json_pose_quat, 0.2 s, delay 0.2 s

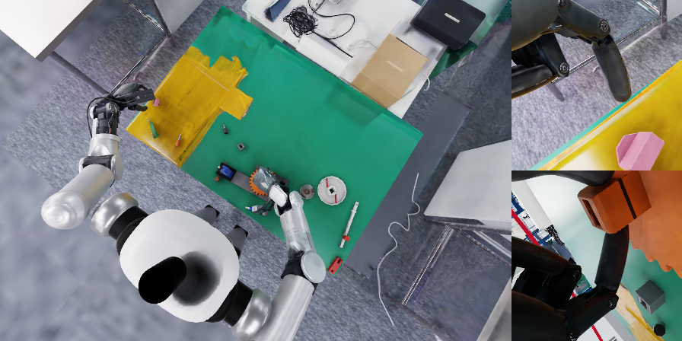R 390 -46 51, 42 8 -90, -1 100 8, 21, tips 71 131 59, 54 127 142, 33 96 74, 11 104 76, -12 113 68. L 371 594 81, 22 -31 -92, -90 -42 -8, 55, tips 54 -119 102, 2 -149 153, -10 -96 73, -31 -98 75, -50 -97 68. Camera 291 -68 1117, 11 7 -99, 59 -80 1
{"right": {"position": [0.390, -0.046, 0.051], "rotation": [0.217, 0.003, 0.975, 0.039], "gripper": 0.021, "thumb": [0.071, 0.131, 0.059], "index": [0.054, 0.127, 0.142], "middle": [0.033, 0.096, 0.074], "ring": [0.011, 0.104, 0.076], "little": [-0.012, 0.113, 0.068]}, "left": {"position": [0.371, 0.594, 0.081], "rotation": [0.071, 0.823, -0.534, 0.182], "gripper": 0.055, "thumb": [0.054, -0.119, 0.102], "index": [0.002, -0.149, 0.153], "middle": [-0.010, -0.096, 0.073], "ring": [-0.031, -0.098, 0.075], "little": [-0.050, -0.097, 0.068]}}

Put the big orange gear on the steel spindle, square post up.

{"right": {"position": [0.390, -0.046, 0.045], "rotation": [0.218, 0.003, 0.975, 0.039], "gripper": 0.005, "index": [0.054, 0.128, 0.142]}, "left": {"gripper": 0.058, "thumb": [0.054, -0.120, 0.102], "index": [0.002, -0.148, 0.153]}}
